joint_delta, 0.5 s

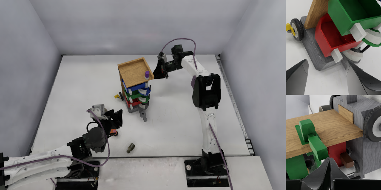R joints 11 144 126 -54 -67 17, 456 -58 127, -5 93 -37, 8 -36 -93, 0. L joints -65 48 14 25 -52 -28, 225 120 173, 97 -21 -8, -17 -92 37, 44. Camera -109 9 852, 53 -2 -85, -2 -100 1

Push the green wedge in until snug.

R487578649377450451500 L500500500500500500501
